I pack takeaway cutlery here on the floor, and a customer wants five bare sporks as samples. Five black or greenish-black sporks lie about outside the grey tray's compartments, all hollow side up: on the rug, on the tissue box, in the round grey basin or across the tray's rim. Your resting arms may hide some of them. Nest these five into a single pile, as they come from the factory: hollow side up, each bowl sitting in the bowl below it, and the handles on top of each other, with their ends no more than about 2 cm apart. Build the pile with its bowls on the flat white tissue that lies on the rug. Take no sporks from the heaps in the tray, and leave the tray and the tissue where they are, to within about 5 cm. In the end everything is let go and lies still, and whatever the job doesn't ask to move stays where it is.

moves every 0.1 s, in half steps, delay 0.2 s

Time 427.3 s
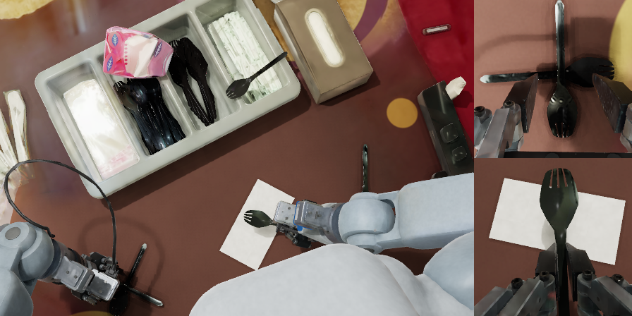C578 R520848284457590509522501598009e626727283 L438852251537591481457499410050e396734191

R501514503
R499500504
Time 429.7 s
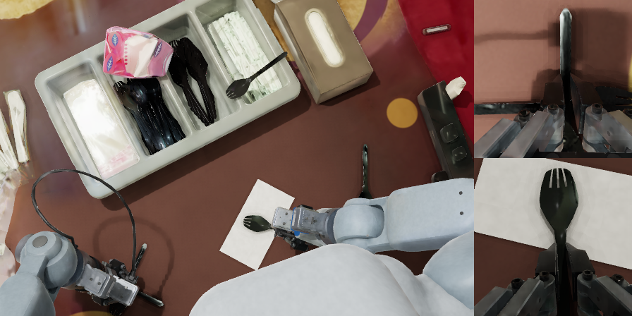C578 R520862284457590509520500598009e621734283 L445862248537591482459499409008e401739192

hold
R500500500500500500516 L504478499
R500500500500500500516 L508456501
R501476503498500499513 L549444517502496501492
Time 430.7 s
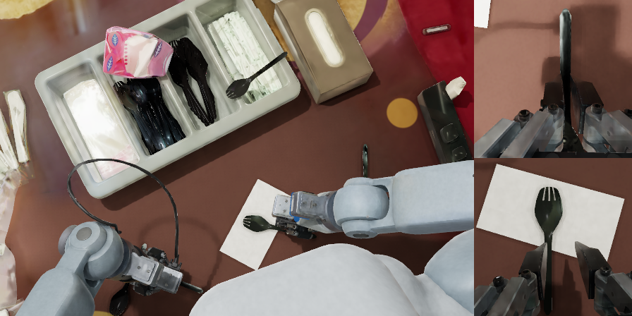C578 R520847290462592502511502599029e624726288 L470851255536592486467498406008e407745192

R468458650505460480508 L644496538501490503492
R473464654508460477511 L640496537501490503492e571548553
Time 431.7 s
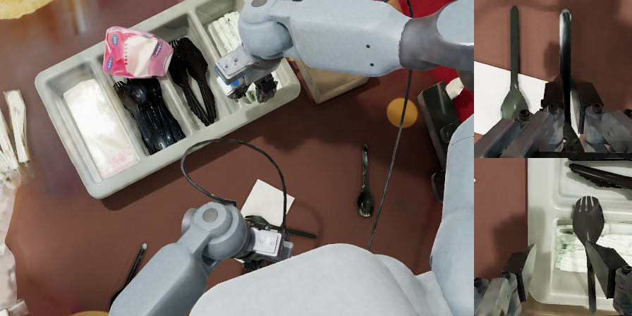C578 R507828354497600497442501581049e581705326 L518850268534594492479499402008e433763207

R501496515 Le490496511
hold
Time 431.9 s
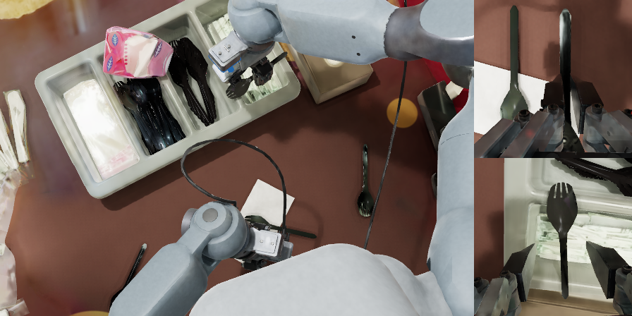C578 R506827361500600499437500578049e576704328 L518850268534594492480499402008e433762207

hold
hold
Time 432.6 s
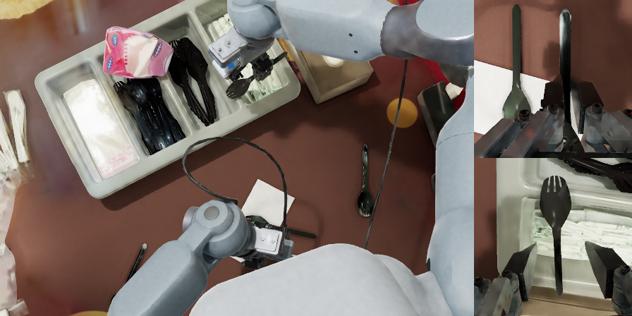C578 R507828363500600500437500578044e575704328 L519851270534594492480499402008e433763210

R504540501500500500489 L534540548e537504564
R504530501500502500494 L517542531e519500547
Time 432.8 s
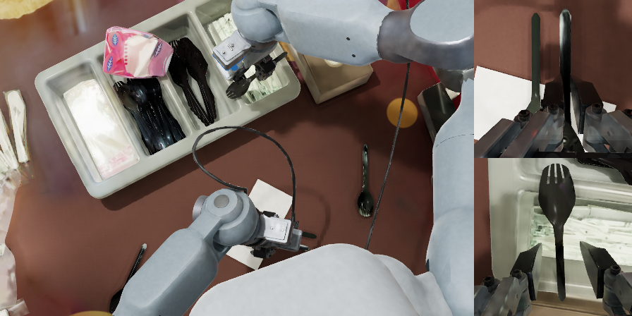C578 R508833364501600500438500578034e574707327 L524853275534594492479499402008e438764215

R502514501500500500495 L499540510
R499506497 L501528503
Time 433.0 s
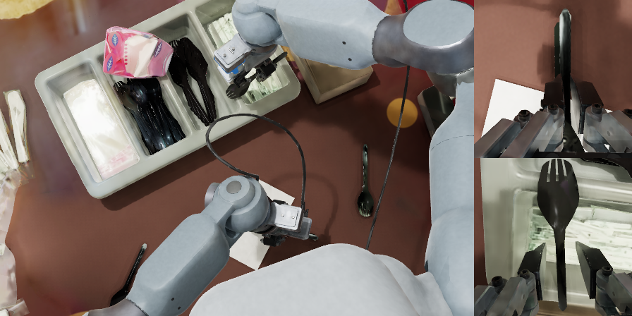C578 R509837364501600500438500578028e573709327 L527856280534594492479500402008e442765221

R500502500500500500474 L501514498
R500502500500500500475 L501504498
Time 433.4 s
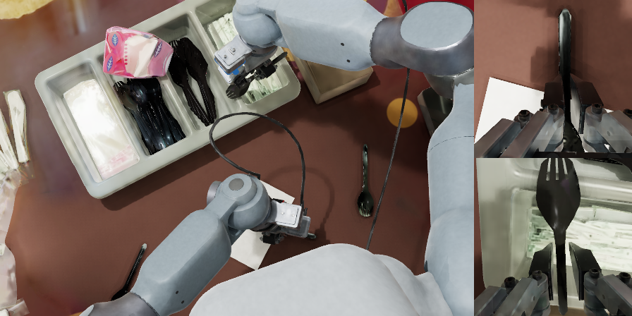C578 R509838364501600500438500578012e572710326 L527861281533594492479499402008e443765223

R499482496500502500492 L497502501501500503516
R502462494500502500492 L497502501502500501516
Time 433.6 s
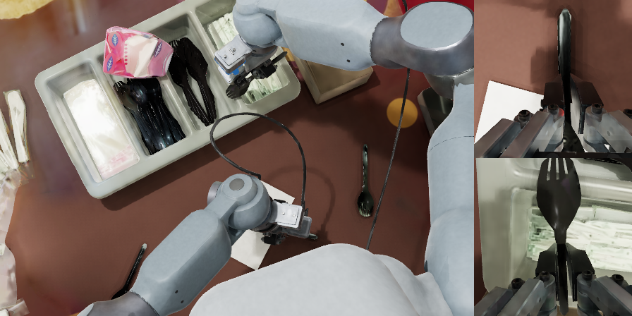C578 R509838364501600500438500578009e572710326 L528861281533594492479499402008e443764224

R506454466499514502492 L499480497500500500514
R509456438499524502492 L494460498500498500500
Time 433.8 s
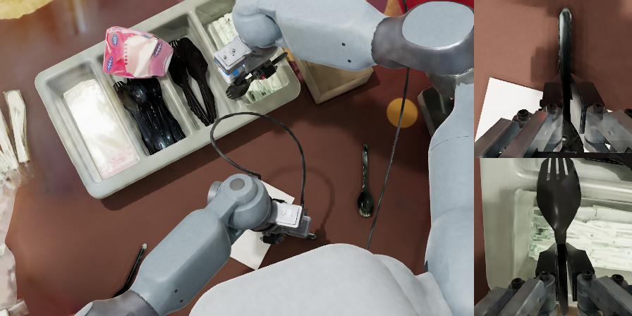C578 R509837363501600500438501578009e573709327 L527861281533594492479499402014e442764224

R516482395497534503492 L467446492501484498506
R514500376496540505492e562498486 L437444486501470498505e433486436
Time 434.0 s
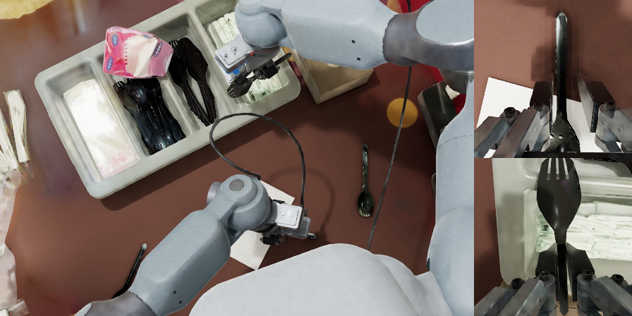C578 R511832360501600500444500583009e578707327 L527859280533594492479499402022e441764223

R520518359496542505492e495420521 L402464470499456497509
R527522363497542501492 L393476466502448494507
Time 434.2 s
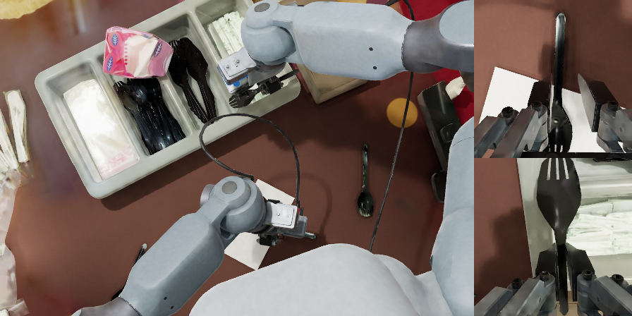C578 R512831351500600500457500590009e584706326 L522854279533594494486499401025e437763219

R545522372501548496492e451412531 L379492459501444496509
R566528356501554492492e483462511 L379496457501444496506
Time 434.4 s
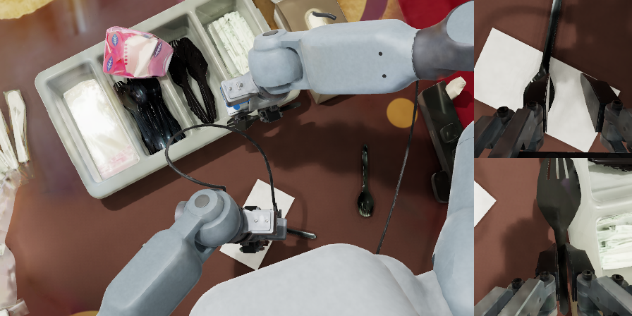C578 R511833338496600498469501595008e585701326 L512851277535594500503499400030e429761209

R565534345500554494492e518518491 L379498459501444496509e494456354
R552536340497548497492 L375500458499444497507e511454360
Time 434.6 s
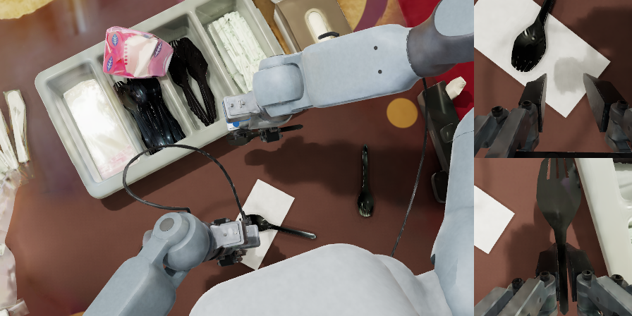C578 R513835328495600499485500599008e582696329 L500850273536593508523499403035e424757194

R533550363496538501493 L376500456499442497510
R514560395497530503493 L370500458501442498507
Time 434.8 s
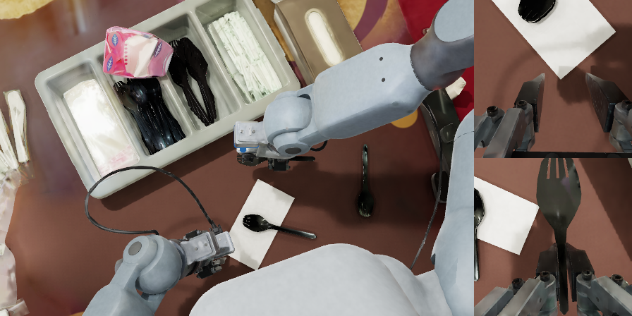C578 R519838314497600501504499600008e584698328 L488850270535592515541499409040e423753181

R509560439497518501493e475544491 L371500457503444499506
R506554470498508499493e456520506 L369502456502444501500
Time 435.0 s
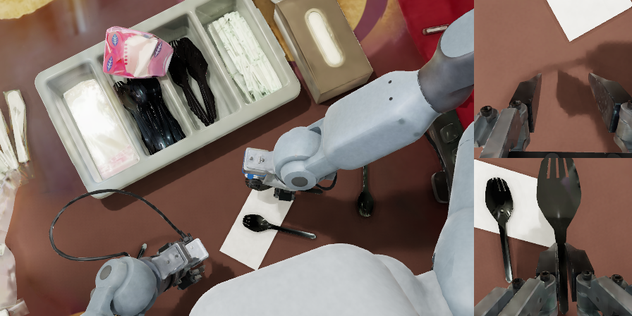C578 R522843302496600501517499599008e587706325 L476850266532592522559499419045e425748169

R502530505 L375502458500446500500
R507512505 L382502461501448498500
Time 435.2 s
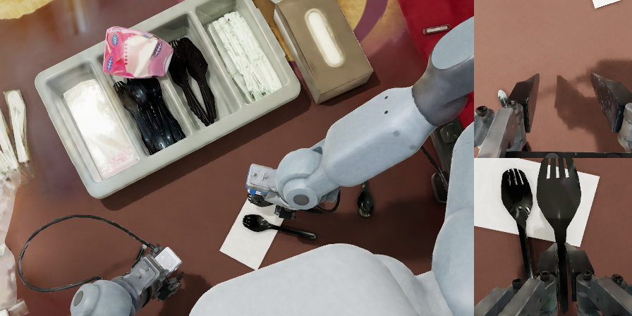C578 R523849296496600500522501597008e585710324 L463850263528591529574499433048e428742159

Re474482512 L411504471502462501500e546482459
Re465478515 L435506475500472500500e539490474
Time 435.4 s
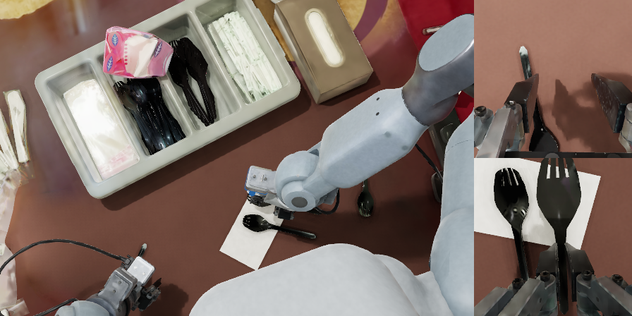C578 R523852297496600501523500597008e582711325 L451850259523591535585499447049e432739152

R501498504 L470502489500486500500
R503498503 L485502495
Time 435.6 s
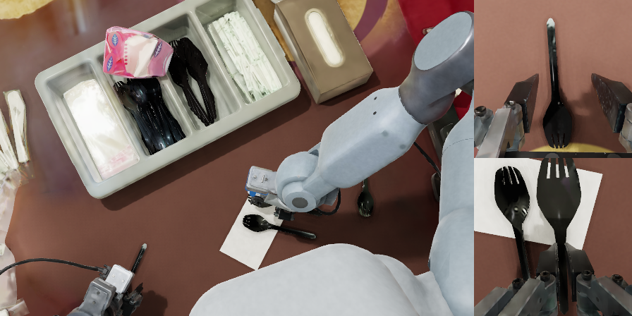C578 R523852296496600500523500597008e580710325 L443850256518591538591499458049e435737149

hold
hold
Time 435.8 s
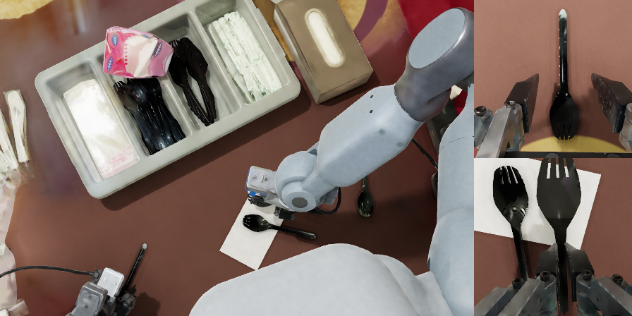C578 R523852296497600501523500597008e578709326 L440850255517591538592499462049e437736147

hold
hold
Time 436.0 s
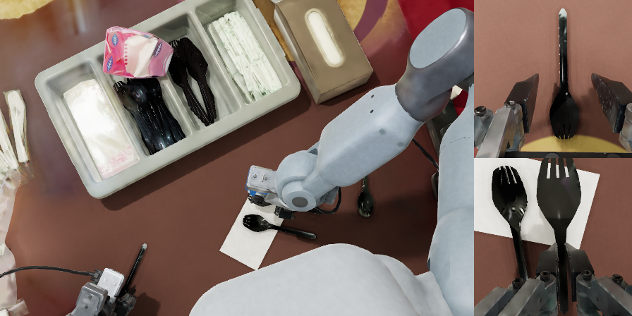C578 R523852297497600501523500597008e578708326 L440850255517591538592499462049e437736147

hold
hold
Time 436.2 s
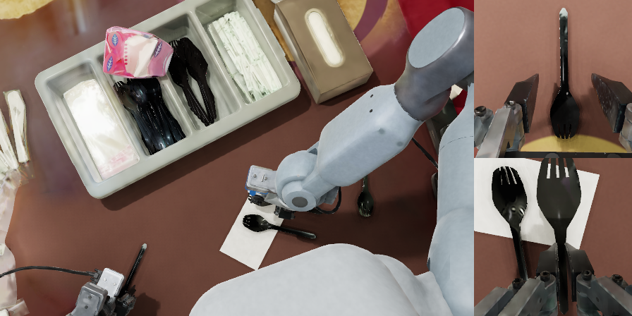C578 R523852297496600501523500597008e578708326 L440850255516591538592499462049e437736147

hold
R495502483 L502522501500500500490
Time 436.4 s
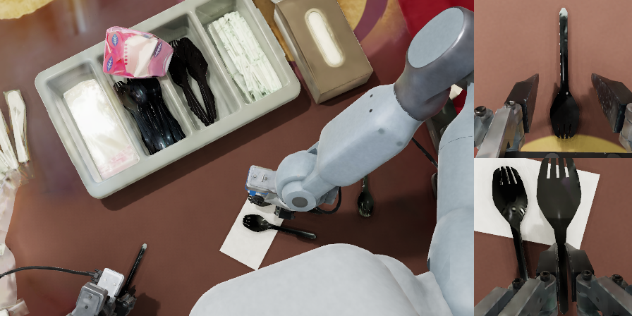C578 R523852297496600501523500597008e578708326 L440850255516591538592499462049e437736147

R492504468 L502544501500500500490
R488512445 L501556496498500499481
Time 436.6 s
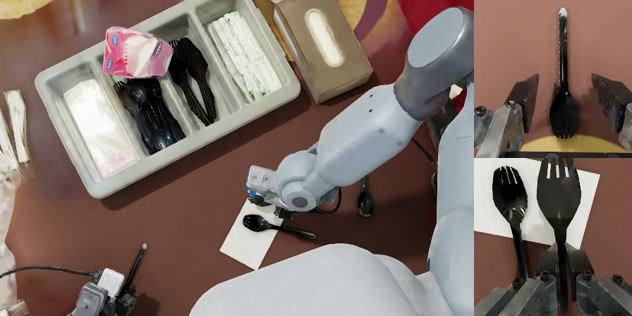C578 R523852296497600501523500597008e577708326 L440851255517591538592499462048e437737148

R486518438497498501493e468530493 L499554496498500499487
R489522447e468526495 L497542497500500500489
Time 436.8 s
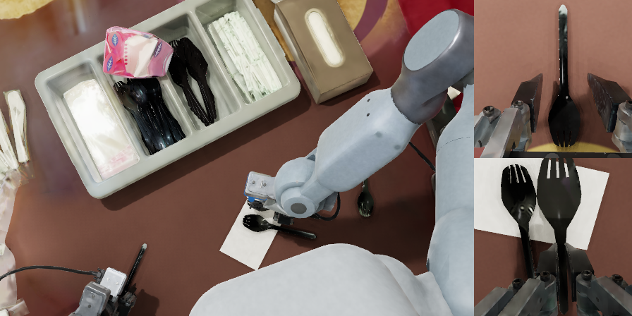C578 R522852293497600501523499597008e576710326 L441855256517591538592499462039e438739149

R496524469 L498530495500500500495
R503524491 L499516497500500500495
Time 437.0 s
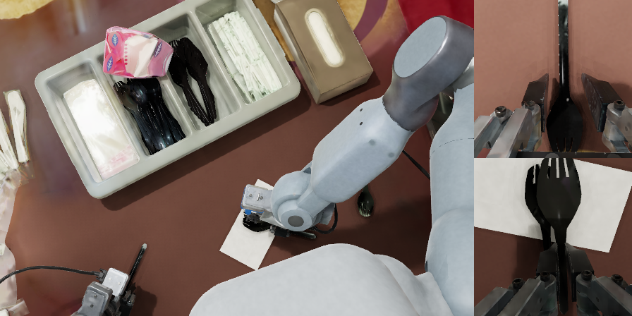C578 R520854287496600500522501597008e573713325 L441860256517591538592499462030e439741151

R503522499 L498508499
R501512503 L498502499500500500474
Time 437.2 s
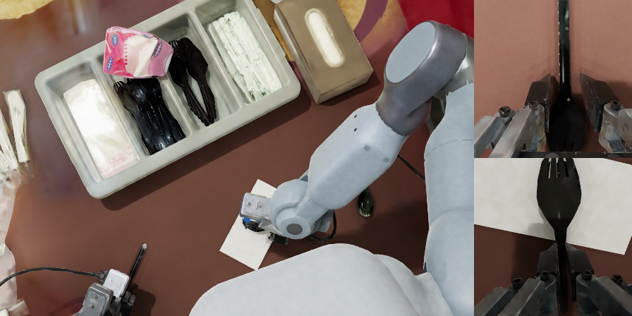C578 R520856284496600500522501598008e571715325 L441862255517591538592499462026e439742152

R499506502 L499502497499500502475
R500502500 L499502497499500502484
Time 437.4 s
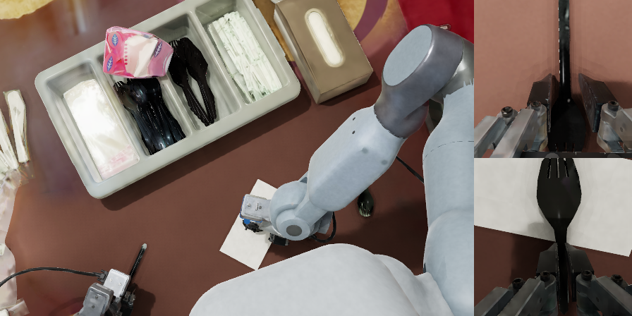C578 R520858284496600500522501598008e571716324 L441863255517591538592499462020e439742152

Re492496504 L501500498500500500491
R501500503502500501517e490494503 L504478499500502500491
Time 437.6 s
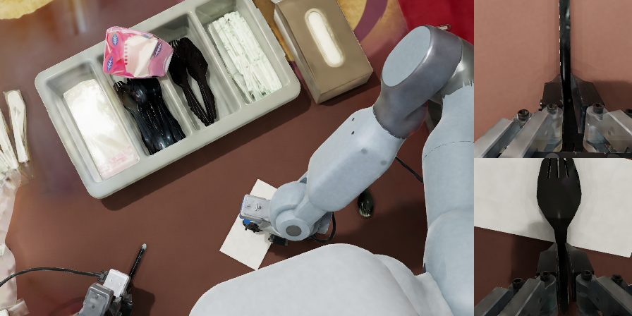C578 R520858284496600500522501598008e571716324 L440863255517591538592499462009e439742152

R501500504502500501517 L508456501500504500491
R513484507499490502514 L541438515500526500491
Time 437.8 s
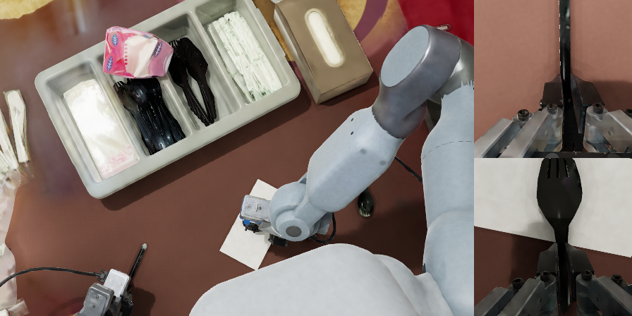C578 R520858284496600500522501598009e570716324 L441862255517591538592499462009e439742152

R522466510499480502505 L579432524499546502491
R561466532501446504510 L616446537499564502491
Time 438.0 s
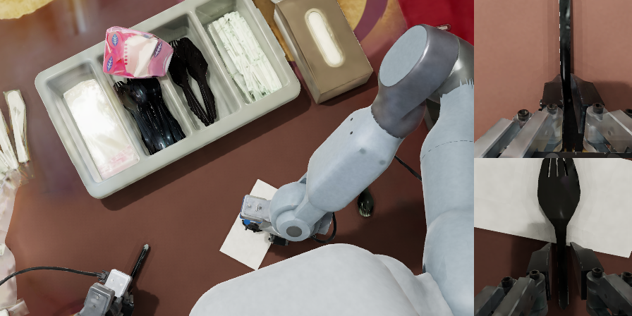C578 R520858284495600500520501598021e570715325 L443858255518591537591499458009e437740151

R588474544501414509509 L636464542500574500491
R625486559501400504515 L639476545500576500491
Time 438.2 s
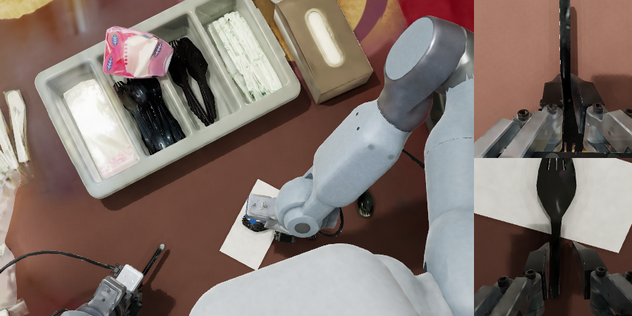C578 R523855286493600499508501600024e571710326 L451852257524592532582499442009e431739153

R628490558499396504510 L638478542499576502491
R629492567499394504515e474430512 L638478542501578503491
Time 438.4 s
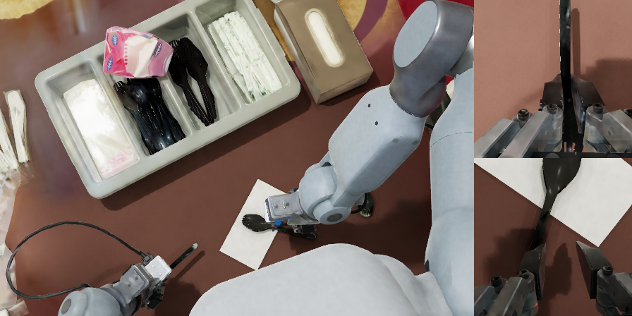C578 R531852290490599496474501597032e571701329 L465849260531592524564498423009e424742161

R630494569497394503510e480448508 L637480544501578503491e507566636
R627494568495400502508 L632482540501574503491e527564641
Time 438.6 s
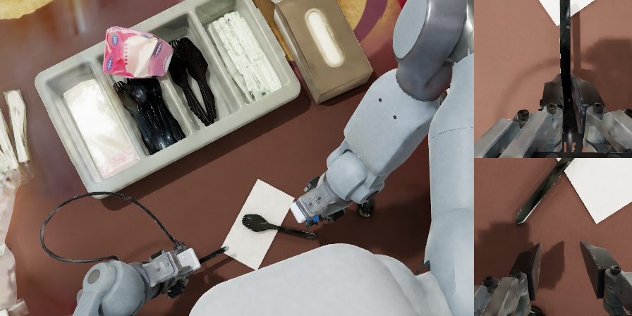C578 R542852294489599491439500579040e568693331 L479847263536592514540498409009e421747173

R621494566494402500500 L628484541502570501491
R593494554496424499500e504486501 L593490531501554503491
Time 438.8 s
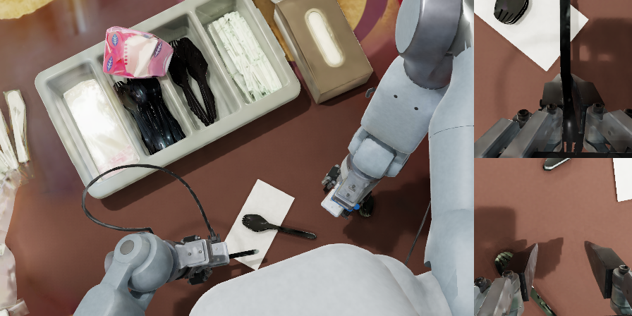C578 R554851300491598485414499550047e566689332 L493845266537593504514498401009e422754187

R568496543499448497500e532490501 L565494525501538503491
R529498521498478499500 L528500512501518503491
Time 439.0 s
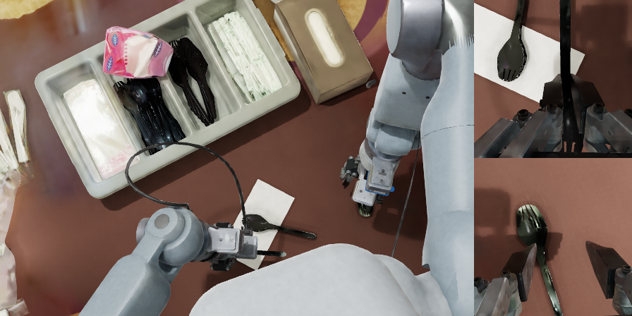C578 R565850305496598481402500519048e563687332 L505844270537593495491499400009e425759199

R505498510 L506502506501506503491e491496525
R499498504 L494504500e487494512
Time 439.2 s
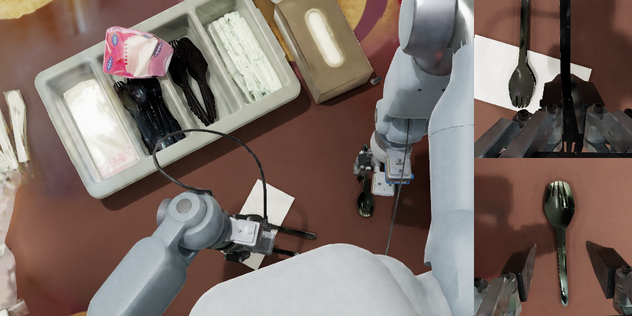C578 R571850308500598480400501504049e566686332 L510843272536593492480499402009e428760207

L493502502
L496502501
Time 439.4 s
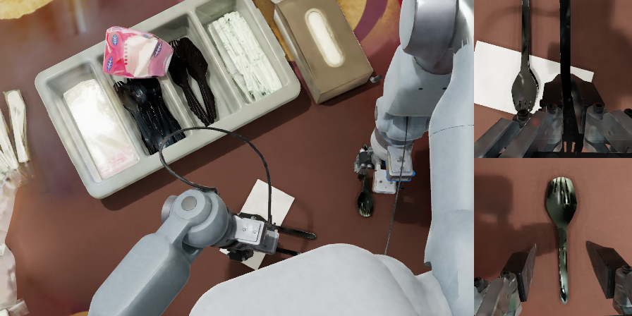C578 R571850309500598480400501502049e566686332 L511843272536593491479499402009e427760209

L496502501
hold
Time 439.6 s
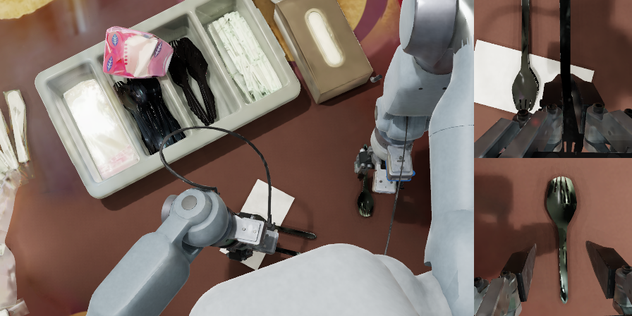C578 R571850309500598480400501502049e566686332 L511843272535593491478499402009e427760210

hold
hold
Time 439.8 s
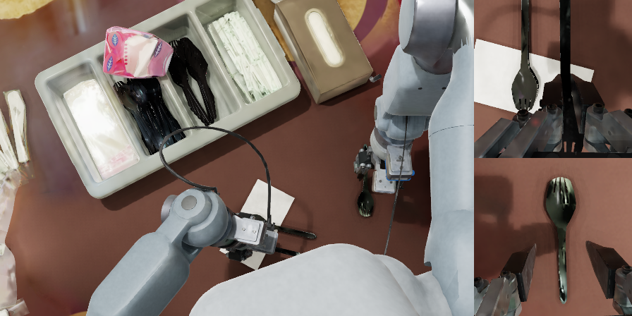C578 R571850309500598480400500502049e566686332 L511843272535593491478499402009e427760209

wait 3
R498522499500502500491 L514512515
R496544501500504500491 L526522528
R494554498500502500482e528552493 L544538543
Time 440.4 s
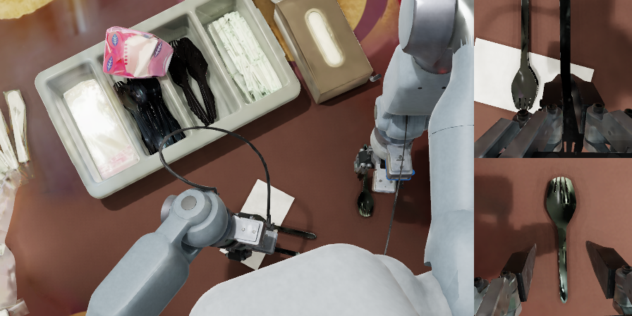C578 R571851309500598480400501503048e566687332 L511844272535593491479499402009e427760210

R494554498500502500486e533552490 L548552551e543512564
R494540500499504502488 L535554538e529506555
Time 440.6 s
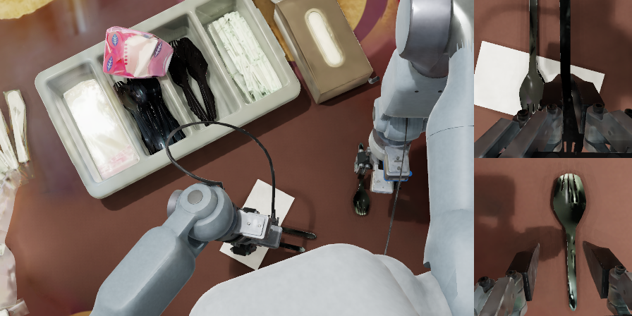C578 R571855309500598480400501503040e567691331 L514846276535593492479499402009e430761213

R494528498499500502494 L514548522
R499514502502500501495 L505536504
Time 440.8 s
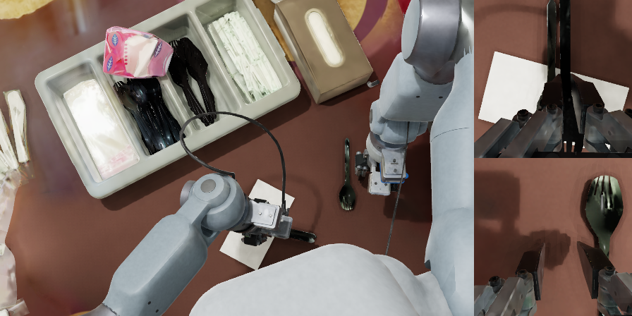C578 R571860309500598479400501504030e570695331 L519851281536593492479500402009e435763219

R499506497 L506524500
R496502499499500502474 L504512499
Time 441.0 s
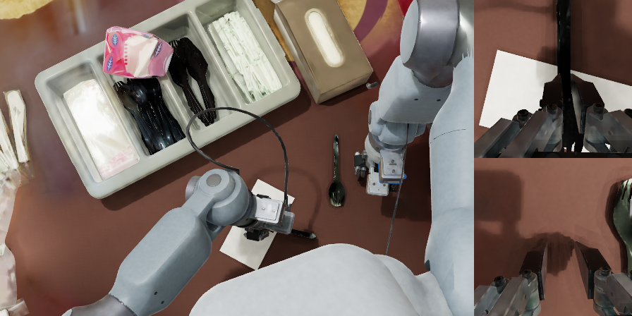C578 R571862309500598480400501504027e570698330 L520856282535593492479499402009e436763222

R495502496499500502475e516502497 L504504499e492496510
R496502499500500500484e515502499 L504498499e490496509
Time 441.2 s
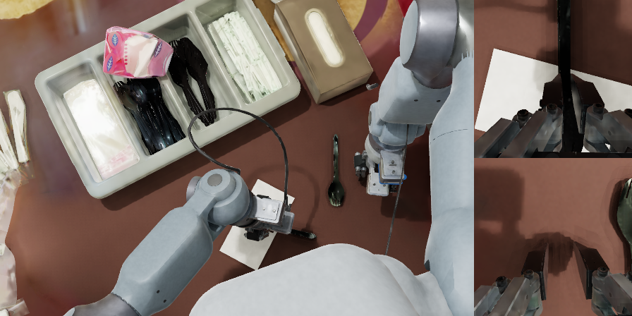C578 R571863310500598480400501504020e570698330 L520858282534593492479499402009e437763222

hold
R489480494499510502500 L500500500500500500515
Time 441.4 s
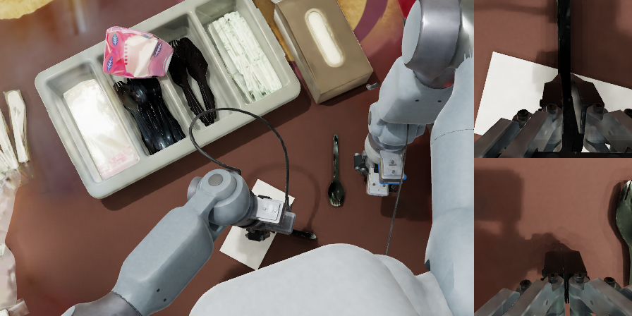C578 R571863310500598480400501504000e571698330 L520858282535593491479499402009e437763223

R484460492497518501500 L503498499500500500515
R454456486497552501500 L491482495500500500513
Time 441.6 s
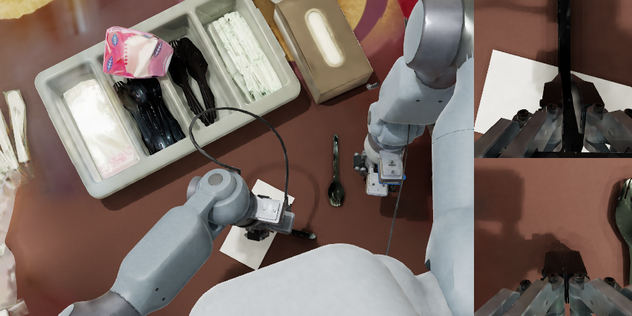C578 R570862309500598480400501506000e572697330 L520858282535593491479499402010e436763223

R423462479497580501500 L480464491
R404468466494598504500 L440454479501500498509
